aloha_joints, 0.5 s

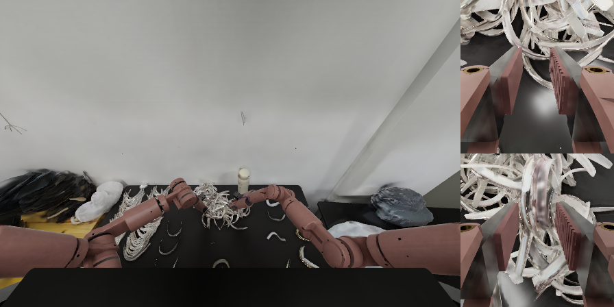R joints -68 112 103 -52 13 46 -56, 521 -11 107, 33 46 -82, 81 -58 0, 29. L joints -109 -109 124 -68 3 72 -17, 492 143 95, 23 -15 -96, -58 -82 -1, 22. Torso joints 270. Base. Camera 56 0 884, 75 0 -66, 0 -100 0
[-1.909, -1.906, 2.160, -1.183, 0.060, 1.262, -0.298, 0.26, -1.181, 1.955, 1.792, -0.907, 0.228, 0.804, -0.977, 0.36, 0.270, 0.000, 0.000, 0.000]

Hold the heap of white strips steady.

[-1.909, -1.906, 2.160, -1.183, 0.060, 1.262, -0.298, 0.28, -1.144, 1.955, 1.806, -0.809, 0.240, 0.742, -0.997, 0.37, 0.270, 0.000, 0.000, 0.000]
